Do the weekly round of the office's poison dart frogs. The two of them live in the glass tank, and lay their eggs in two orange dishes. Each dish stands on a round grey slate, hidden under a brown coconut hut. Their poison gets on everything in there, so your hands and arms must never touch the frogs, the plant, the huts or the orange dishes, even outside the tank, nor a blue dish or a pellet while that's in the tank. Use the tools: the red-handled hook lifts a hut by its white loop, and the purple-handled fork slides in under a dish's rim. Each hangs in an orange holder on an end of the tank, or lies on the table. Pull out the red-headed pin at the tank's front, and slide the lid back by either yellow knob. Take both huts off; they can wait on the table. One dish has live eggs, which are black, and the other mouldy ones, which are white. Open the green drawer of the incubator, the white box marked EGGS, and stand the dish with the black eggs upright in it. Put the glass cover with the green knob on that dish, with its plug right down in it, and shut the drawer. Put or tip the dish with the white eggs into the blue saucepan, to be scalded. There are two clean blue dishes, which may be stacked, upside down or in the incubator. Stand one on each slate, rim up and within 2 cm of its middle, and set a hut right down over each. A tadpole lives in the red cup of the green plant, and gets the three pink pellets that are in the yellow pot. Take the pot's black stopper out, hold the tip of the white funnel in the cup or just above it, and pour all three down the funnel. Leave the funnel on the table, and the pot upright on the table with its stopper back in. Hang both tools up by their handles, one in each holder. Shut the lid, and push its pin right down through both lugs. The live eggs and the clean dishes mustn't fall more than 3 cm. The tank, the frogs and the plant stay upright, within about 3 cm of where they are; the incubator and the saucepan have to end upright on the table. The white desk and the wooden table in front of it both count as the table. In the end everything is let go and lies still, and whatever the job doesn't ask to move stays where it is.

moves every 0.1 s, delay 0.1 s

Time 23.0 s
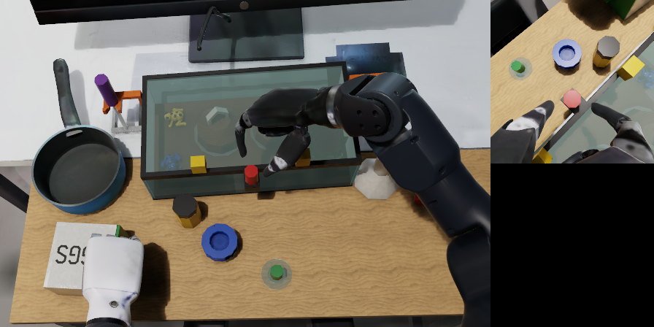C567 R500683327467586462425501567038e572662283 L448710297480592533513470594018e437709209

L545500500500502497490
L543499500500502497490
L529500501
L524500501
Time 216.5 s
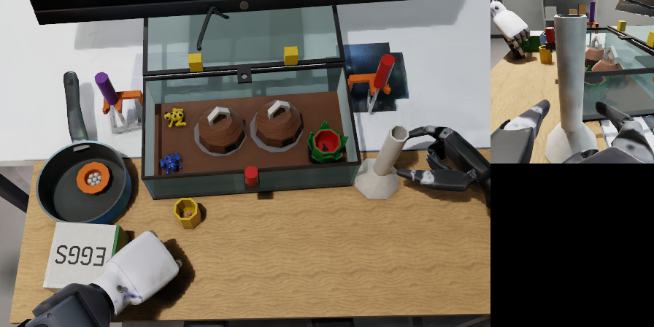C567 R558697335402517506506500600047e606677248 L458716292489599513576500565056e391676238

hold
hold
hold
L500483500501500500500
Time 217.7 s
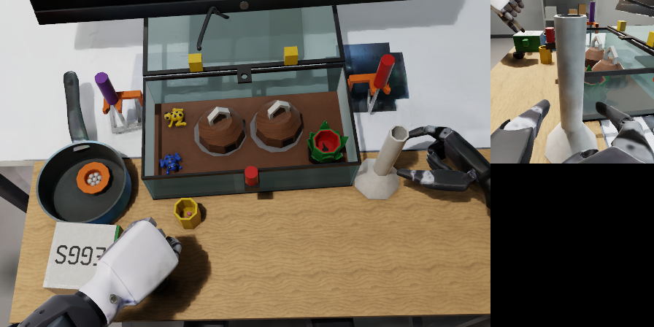C567 R558697335402517506506500600047e606677248 L461694298485587548583485553056e390673241

L515492514517501506500
L517500514516498507500
L518504515515497507500
L520508514513496508500
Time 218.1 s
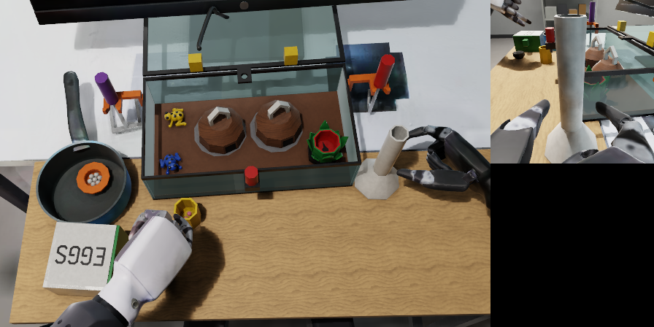C567 R558697335402517506506500600047e606677248 L464689305476568569585480549056e397680243

L519510514513495510500
L519519512509493511500
L516526510505492512500
L513520505502495508500e522511506
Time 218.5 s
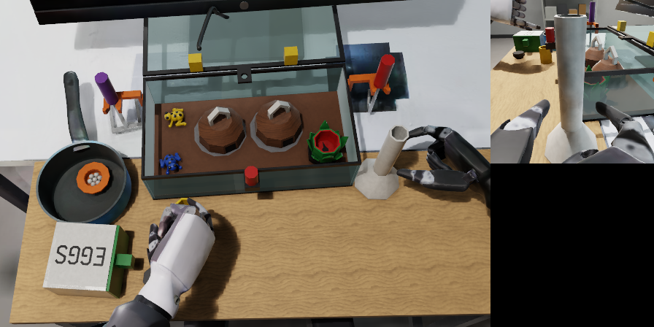C567 R558697335402517506506500600047e606677248 L469693311459550577583485554056e408689244

L511517503501496506500
L508514505502495507500
L508514505502495507500
L508512503501497506500
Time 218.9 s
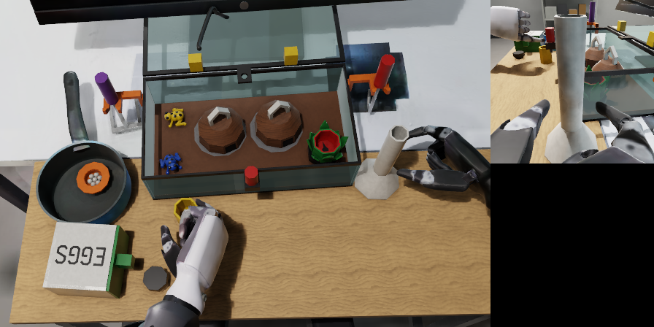C567 R558697335402517506506500600047e606677248 L471701313448543574580493560056e416693246

L506508502501498503500
L505506502501498503500
L504506502501498503500
L505507502501498503500
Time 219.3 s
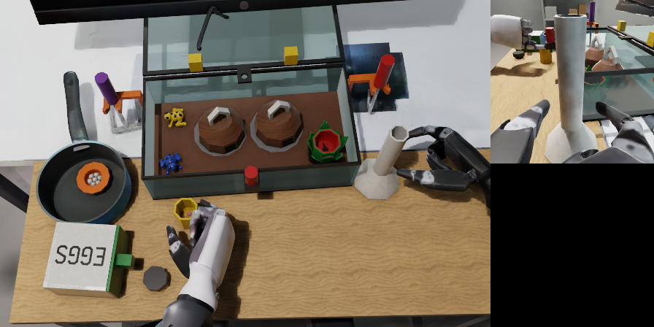C567 R558697335402517506506500600048e606677248 L473704314443539573578497563056e420695246

L504506502501497503500
L505506502501497503500
L505504501
L504502500
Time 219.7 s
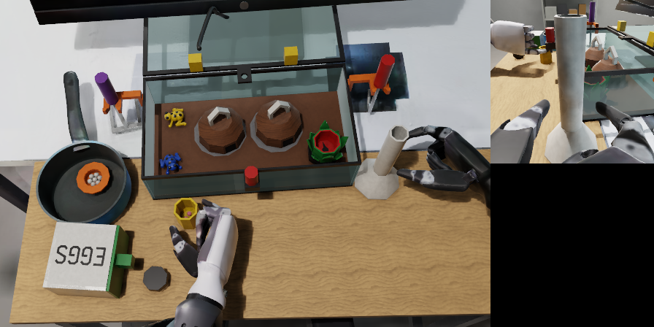C567 R558697335402517506506500600048e606677248 L474707315439535571576500565056e423696246

hold
hold
L502499500
L502499500
hold
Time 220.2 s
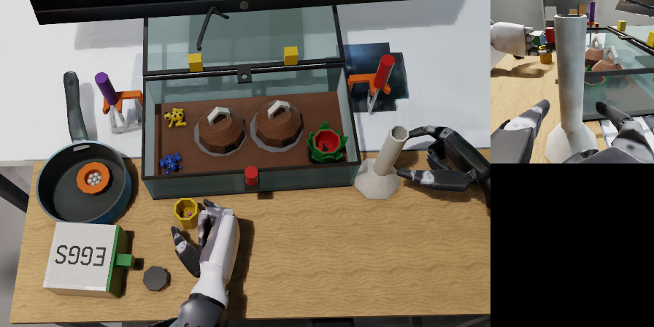C567 R558697335402517506506500600048e606677248 L474707315439535571576501565056e424696247

hold
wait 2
R495504501 L497504503500498500500
R490510502 L494509506501496500500
R486512502 L493513508501496500500
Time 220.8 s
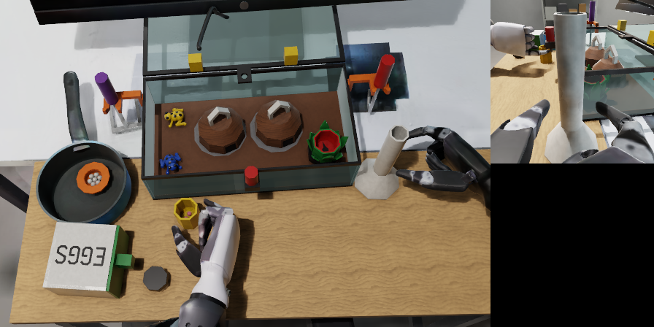C567 R557699335402518506506501600048e605678248 L473708316437534569574500567056e425697246

R484512502 L493515507500496500500
R489506502e488511500 L496510504
R495502501e492508499 L499504501
R498499501500501501460 L500500501500500500460
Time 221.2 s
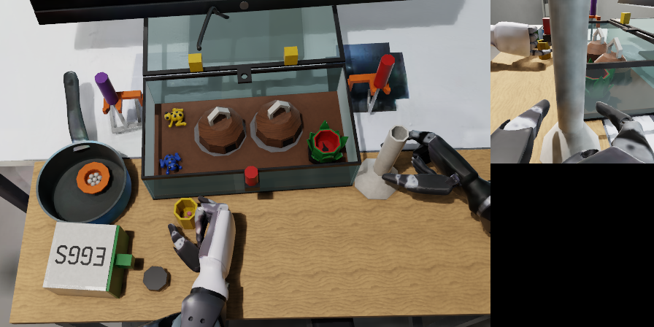C567 R553702336402518506506500600048e602680249 L471712318434534567571500570056e426697246

R499501499500500500460 L500499501500500500460
R500502499500500499475 L500500500500500500465
R500501500500500500478 L500500500500500500468
R500501500500500500478 L500500500500500500467
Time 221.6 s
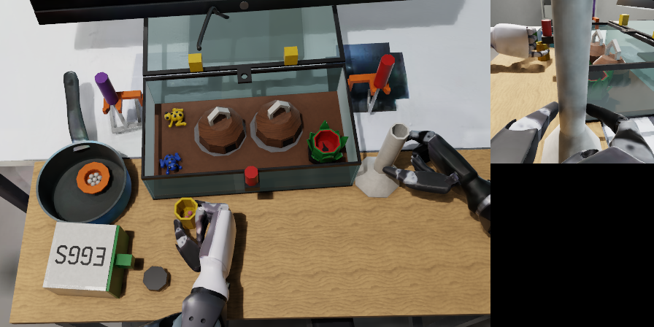C567 R553702336402518506506500600026e601681249 L471712318434534567571500570037e426697246

R500500500500500500478 L500500501500500500467
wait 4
R501490500 L499490500
R502481500 L498481501
R503475500 L499475501
R504473502 L498473502
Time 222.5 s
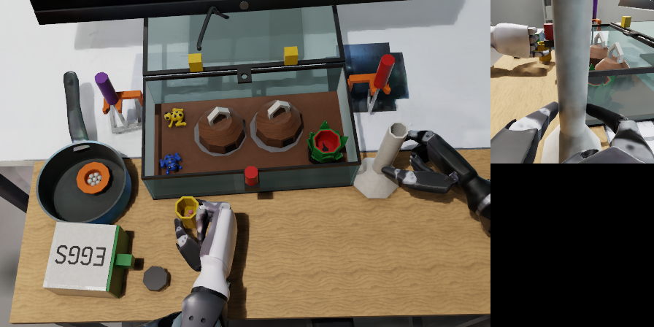C567 R553699335402518505506502600027e603680248 L472709318435534567572500570037e426697247

R503482502e503499497 L498483501
R503491501e499502498 L498492501e500501499
R502496501 L498498500e501502497
R498500499
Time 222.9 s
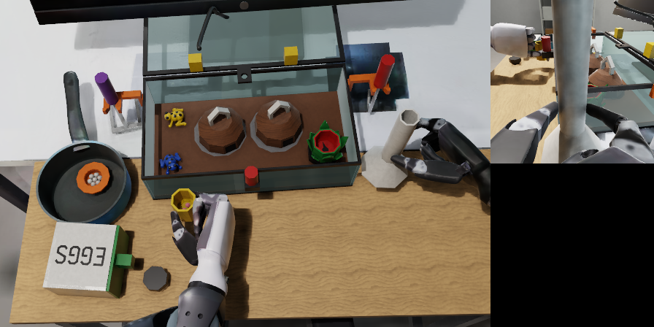C567 R555693337402518507507500600027e605679248 L471703318434534567571500570037e426696249

hold
hold
hold
hold
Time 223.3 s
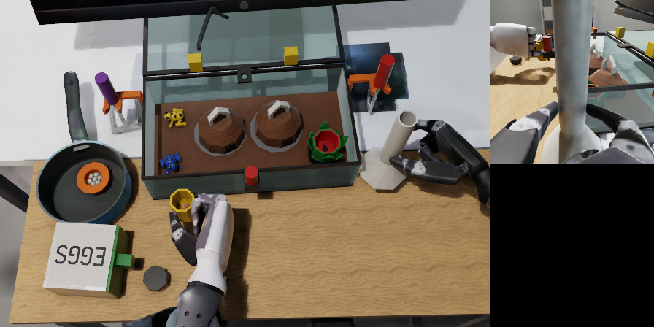C567 R554693336402518507507500600027e604679248 L471703318434534567571500570037e426696248

hold
R498497501504500497490
R497494501508499493490
R496488503513499490490
R496484505516499488490
R496480506517500488490
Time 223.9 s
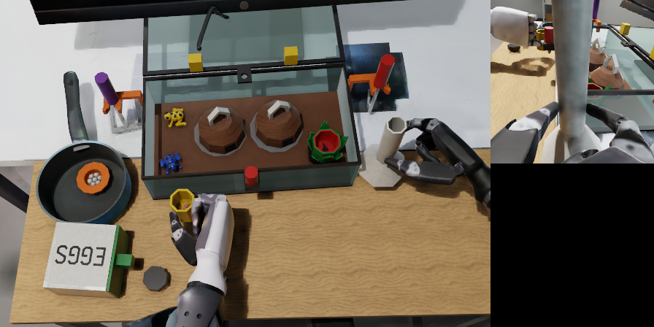C567 R552692336404528507504489599027e605679248 L471703318434534567571500570037e426696248

R496480505517500488490e500498503
R496480504516499488490e499499503
R496480505516499489490
R494481505517499489490
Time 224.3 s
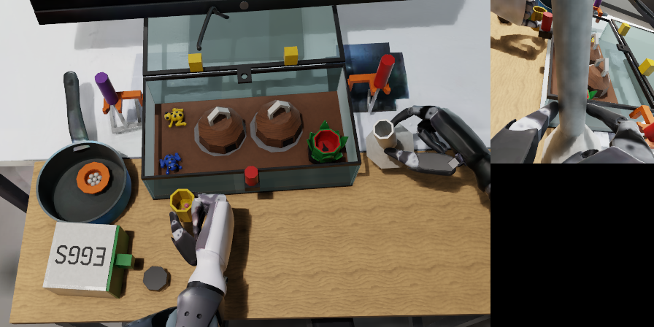C567 R551686338411543514499467594027e605677249 L471703318434534567571500570037e426696248

R494480505517499489490
R493483503516499488490
R493485502516499488490
R491489499516498488490
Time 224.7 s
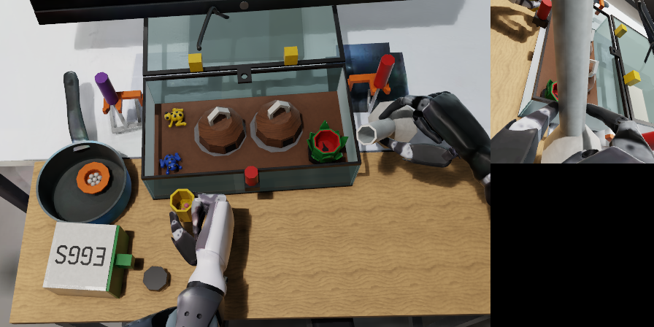C567 R548681340419554524490448585027e606676250 L471703318434534567571500570037e426696248

R490493496516499488490
R488494495516499489490
R487495494516499489490
R487497494515499489490e506493500
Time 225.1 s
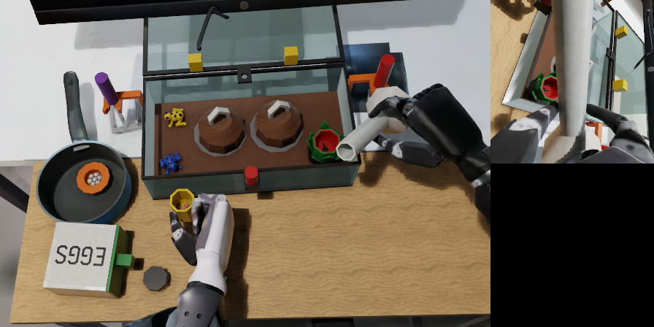C567 R544678339430561536477433570027e606675250 L471703318434534567571500570037e426696248

R486496493515498489490e507491501
R488496493515498487490
R489492496516499488490
R489492497516499488490
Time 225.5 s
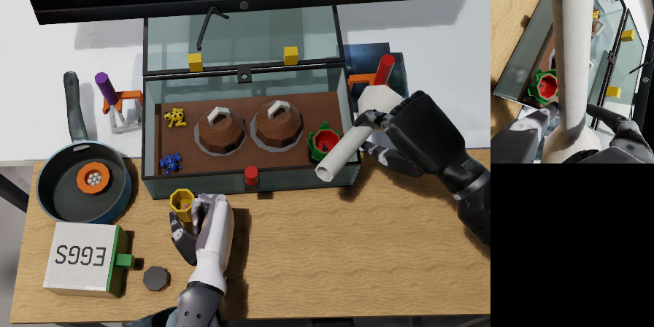C567 R539678336440564548463425555027e608673250 L471703318434534567571500570037e426696248

R489492499516499489490e504490506
R493493504516498489490e505486509
R498494508516498487490
R502493513516499487490
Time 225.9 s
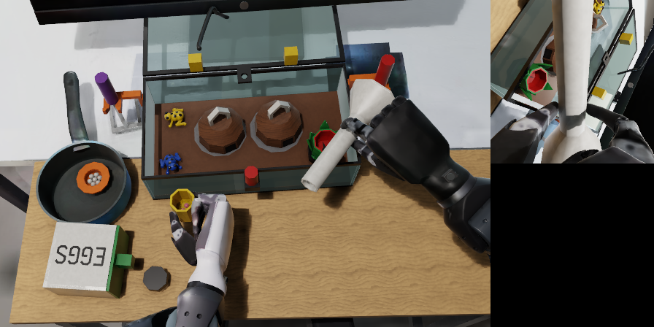C567 R535677337451562562446423535027e608671253 L471703318434534567571500570037e426696248

R503494515516499488490
R503494515516499488490
R503493515516500488490e501485513
R502493515516499488490e501484513
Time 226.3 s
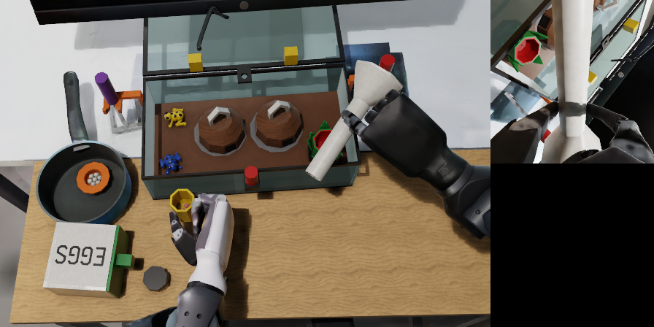C567 R536676342461554575433428518027e608668257 L471703318434534567571500570037e426696248

R503492516516499487490
R504492516516499488490
R502492514516499488490
R500492512516499488490
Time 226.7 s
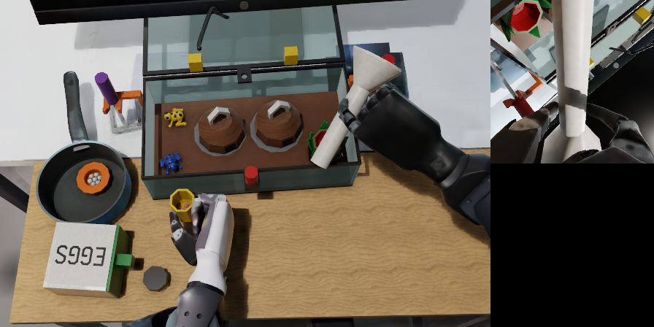C567 R537674347468545584421438503027e607664260 L471703318434534567571500570037e426696248

R498491510516499488490
R495491507516499489490
R494490505516499489490
R493491504516498488490
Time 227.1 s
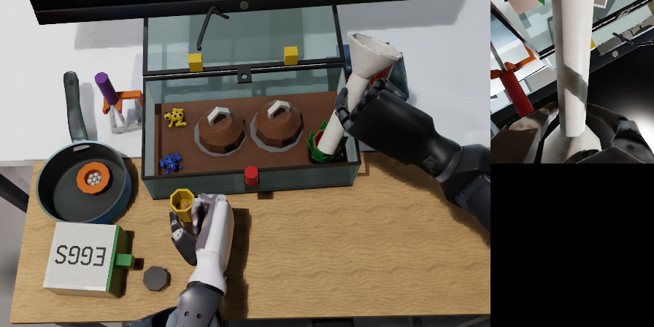C567 R537672350475530592412454491027e606662263 L471703318434534567571500570037e426696248

R493491505516498488490
R493490505515498488490
R493490505515499488490
R494489505516499488490
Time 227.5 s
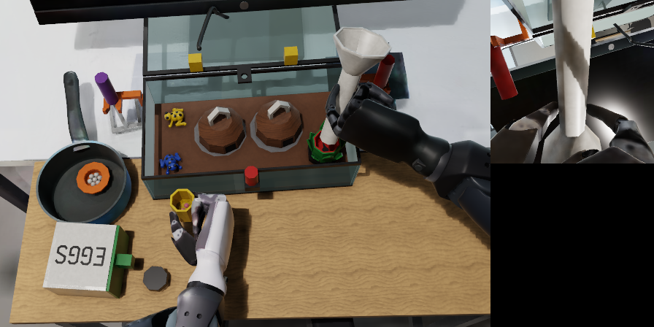C567 R534670351476514596405475481027e605660265 L471703318434534567571500570037e426696248

R495490506516499488490
R496501504512499491490
R497510501509500494490e493514498
R498511499505500496490e493516496
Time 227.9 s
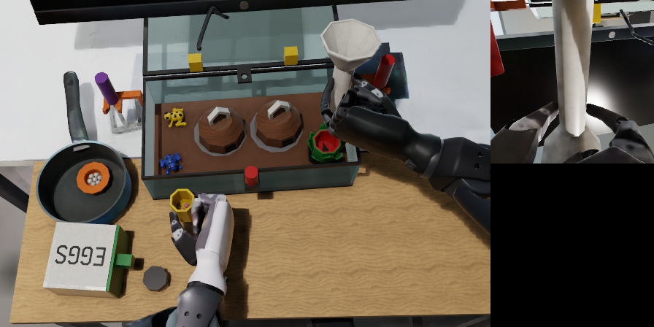C567 R532668353476498597403494476027e604659267 L471703318434534567571500570037e426696248

R498513498
R500514498
R500512498
R500509498
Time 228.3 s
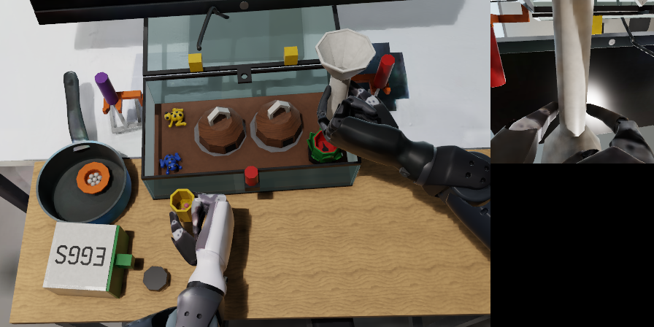C567 R532673352477496597403497476027e602664266 L471703318434534567571500570037e426696248

R499509498e494515494
R499508498e493516494
R500510498
R500510498
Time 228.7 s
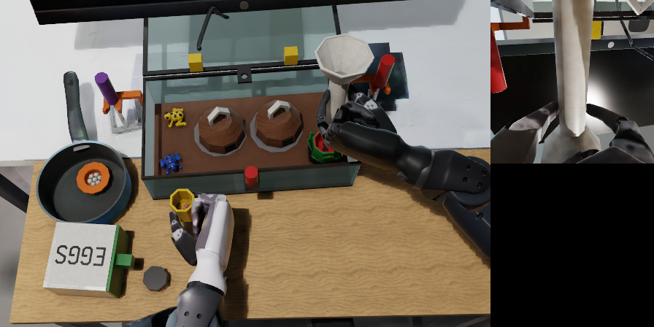C567 R532675352476496597403497476027e600668264 L471703318434534567571500570037e426696248

R500505500
hold
hold
hold
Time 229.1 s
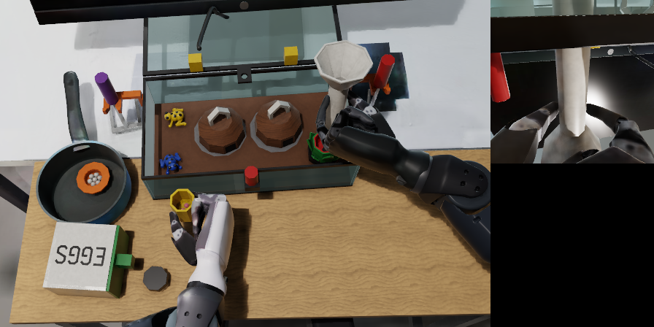C567 R532678352477497597403497476027e600669264 L471703318434534567571500570037e425696248

L500489500501504497490
L501477500502508493490
R498501498500499500490 L498467501503510491490
R496503495 L496461502504511490490
R496504495500498501490e495512494 L496467502504509492490
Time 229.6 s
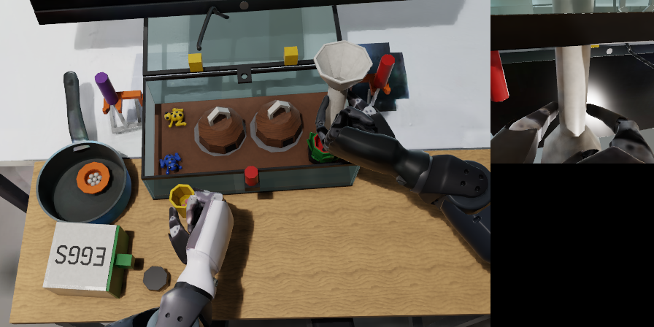C567 R531677351476497597403497476027e599670264 L472695318446539575578491561037e420693249

R497503496e494513494 L496466502504508493490
R499505498 L498465501503509493490e477476513
R500505499 L498459502505509492490e475472515
R501507499 L499457503506509494490
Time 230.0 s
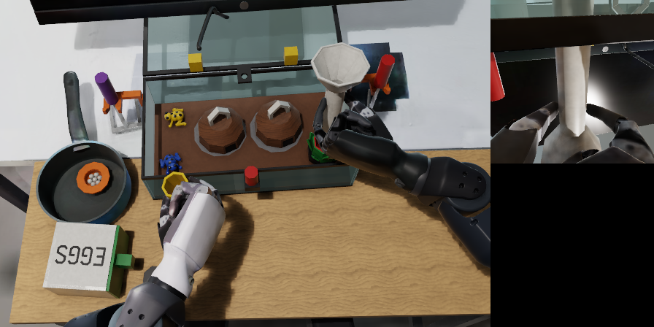C567 R530677350474496597403496474027e598672262 L472682318460541582584480551037e411686252

R501509499 L501458502505509495490
R501511499 L501457502505508495490
R500509499e494511495 L500471502504505496490
R500506499e494511495 L512478503501507496490
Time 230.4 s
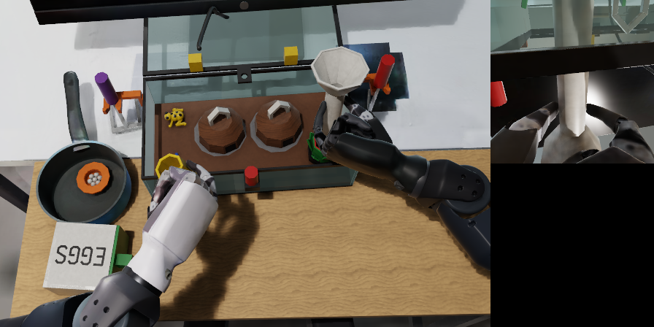C567 R531680350474496596404496474027e597674262 L473667318473539588587471539037e405677257

R500504499 L525482503497510495490e505482521
R500503499 L528477504498511494490e507481524
R500503499 L532481504498511494490
R500502500 L535488504496510495490
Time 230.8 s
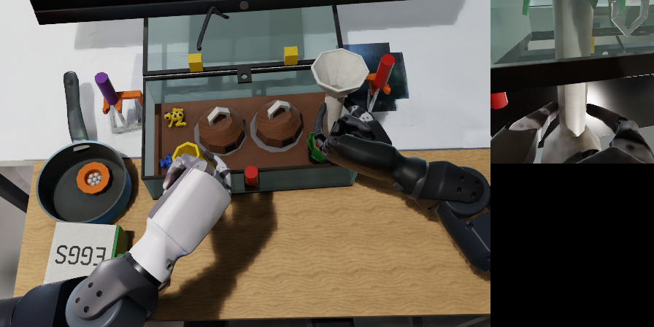C567 R531680350474496597403496474027e596676261 L481661318487544589590467529037e406671263

L538489504495510494490
Re496506497 L539488504495511494490
Re496507497 L539489504494510494490
L539489505493509494490
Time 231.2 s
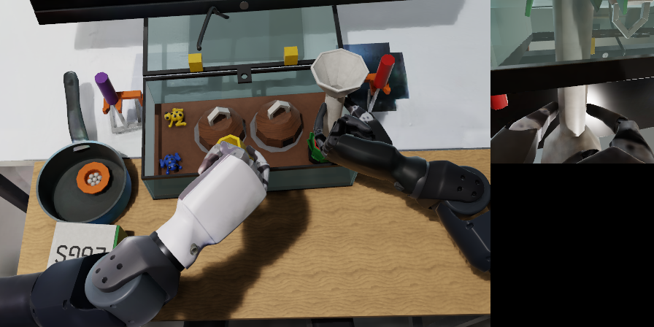C567 R531681350474496597403496474027e595677261 L495659319503552585591463519037e413669270

L526491503496506496490
L524490508496504496490
L530492512492505495490
L536489516491505494490
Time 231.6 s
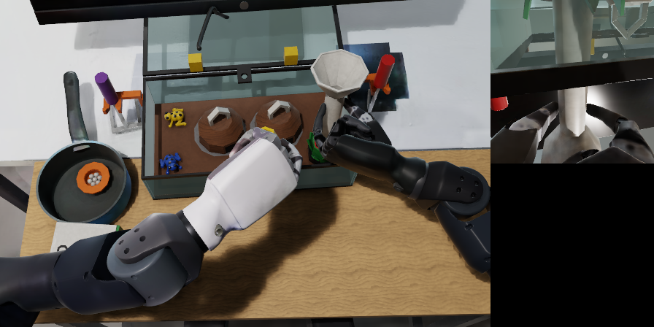C567 R531681350475496597403496474027e595677260 L505657321513559580590460515037e420666276

L525489510495504495490
L522490514494502496490
L525493520490501496490
L530490526489500495490
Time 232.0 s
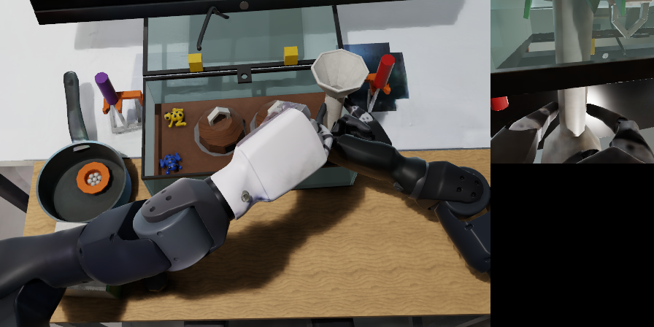C567 R531681350475496597403496474027e594678260 L516655328520568570588456518037e430663282

Re497505497 L522490515494501496490
Re497505497 L522490515493500496490e519484511
L525493518489500495490e523482512
L525491522490499495490
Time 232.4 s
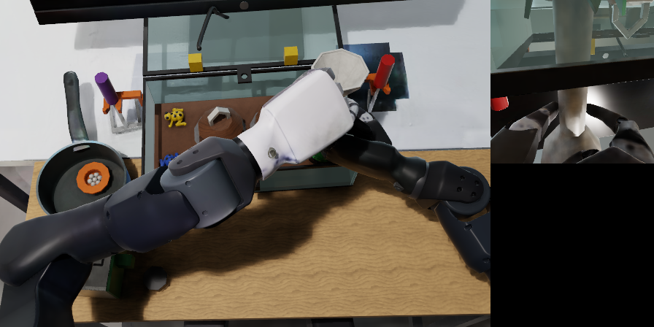C567 R531681350475496597403496474027e594679260 L523653334523574563586454523037e437659286

L517492513494500497490
L514493510495499497490
L515495510493499497490
L515495510493499497490
